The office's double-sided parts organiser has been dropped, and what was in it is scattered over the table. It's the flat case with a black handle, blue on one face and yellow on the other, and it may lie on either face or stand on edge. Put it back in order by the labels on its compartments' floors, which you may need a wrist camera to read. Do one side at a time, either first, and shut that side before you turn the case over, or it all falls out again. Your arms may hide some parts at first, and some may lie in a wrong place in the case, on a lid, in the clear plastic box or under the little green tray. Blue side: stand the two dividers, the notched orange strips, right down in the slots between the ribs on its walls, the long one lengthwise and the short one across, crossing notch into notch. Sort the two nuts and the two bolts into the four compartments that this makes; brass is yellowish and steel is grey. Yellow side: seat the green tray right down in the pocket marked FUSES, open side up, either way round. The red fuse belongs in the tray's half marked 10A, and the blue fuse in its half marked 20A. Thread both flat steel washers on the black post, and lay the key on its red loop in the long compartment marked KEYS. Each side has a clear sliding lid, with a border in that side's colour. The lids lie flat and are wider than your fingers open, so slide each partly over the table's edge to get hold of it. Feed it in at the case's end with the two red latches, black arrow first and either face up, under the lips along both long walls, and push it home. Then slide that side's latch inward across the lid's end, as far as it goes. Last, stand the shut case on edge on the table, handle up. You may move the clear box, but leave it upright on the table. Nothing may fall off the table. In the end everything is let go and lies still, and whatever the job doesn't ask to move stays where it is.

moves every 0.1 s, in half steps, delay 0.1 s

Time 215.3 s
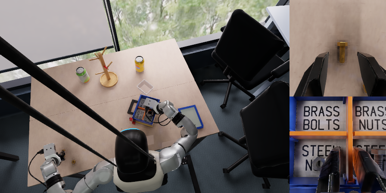C562 R500753351444581518532501595016e549714308 L377752292482582554595500531038e413705238

R500438502
R495424495500498502500
R488428486498494504500
R456460461499484510500
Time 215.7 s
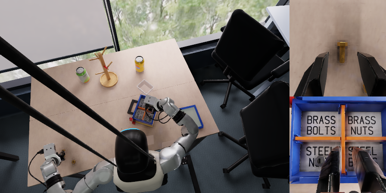C562 R500743352444581520532498595016e549710309 L377752292482582554595500531038e413705238

R429490439500474516500
R408508425502468520500
R408508425502466520500
R428508441502474516500
